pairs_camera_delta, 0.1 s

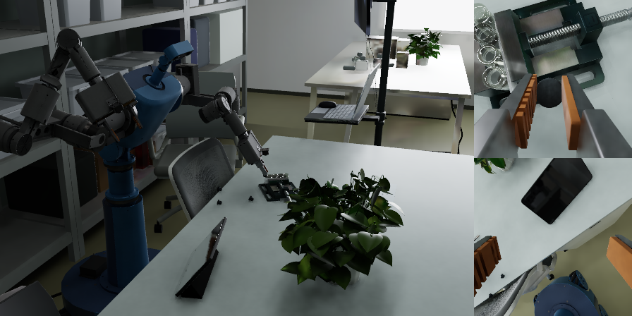R -300 -73 1436, 53 84 9, -75 52 -41, 68. L 103 48 1945, 52 82 23, -12 34 -93, 16. Camera 805, 0 -94 -34

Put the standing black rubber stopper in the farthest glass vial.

L: position x=+49 y=-22 z=+45 rotation rx=-0.1 ry=-14.9 rz=-6.0 grip=-3
